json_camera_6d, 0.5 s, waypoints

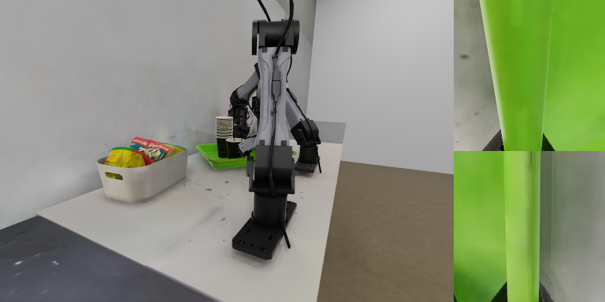R 59 -25 1105, -10 97 -22, -30 19 94, 10. L 143 35 863, 7 77 63, -29 -59 75, 11. Camera 265, 1 -97 -24
{"right": {"position": [0.059, -0.025, 1.105], "rotation": [-0.949, -0.159, -0.273, -0.301, 0.186, 0.935], "gripper": 0.010}, "left": {"position": [0.143, 0.035, 0.863], "rotation": [-0.953, 0.241, -0.181, -0.292, -0.590, 0.752], "gripper": 0.011}}

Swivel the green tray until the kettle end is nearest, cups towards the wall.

{"right": {"position": [0.086, -0.022, 1.090], "rotation": [-0.965, -0.255, 0.059, 0.021, 0.151, 0.988], "gripper": 0.006}, "left": {"position": [0.095, 0.039, 0.818], "rotation": [-0.966, 0.164, 0.202, 0.069, -0.587, 0.807], "gripper": 0.007}}
